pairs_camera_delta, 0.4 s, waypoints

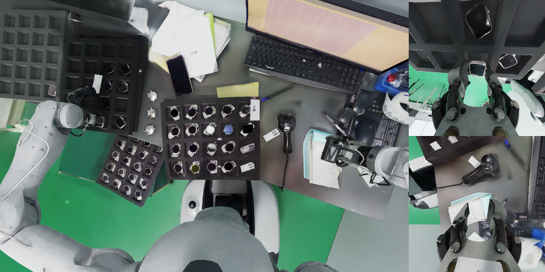R 409 35 792, -41 -18 89, 30 -95 -5, 42. L -435 -65 981, 6 0 100, 99 11 -6, 34. Camera 991, -15 1 -99

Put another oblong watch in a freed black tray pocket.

R: position x=+0 y=+0 z=+0 rotation rx=+0.1 ry=+0.0 rz=-0.1 grip=+1 | L: position x=+15 y=-11 z=-9 rotation rx=+0.6 ry=+0.0 rz=+2.3 grip=-5
